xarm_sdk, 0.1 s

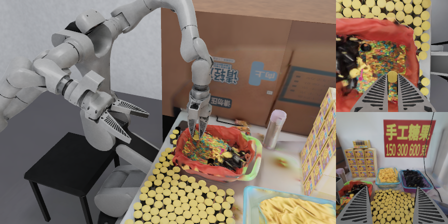R 350 -332 378, 92 1 -38, 0 -100 -1, 119. L 465 2 120, -1 0 -100, -100 0 1, 23. Camera 670 -939 896, -28 78 -56, 94 34 0
right.set_servo_cartesian([350.4, -332.4, 377.6, -179.0, -67.6, -0.8])
right.set_gripper_position(841)
left.set_servo_cartesian([465.2, 2.1, 120.4, 179.6, -0.1, -90.2])
left.set_gripper_position(166)

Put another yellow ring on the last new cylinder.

left.set_servo_cartesian([462.3, 6.0, 126.2, 179.9, -0.2, -90.0])
left.set_gripper_position(136)
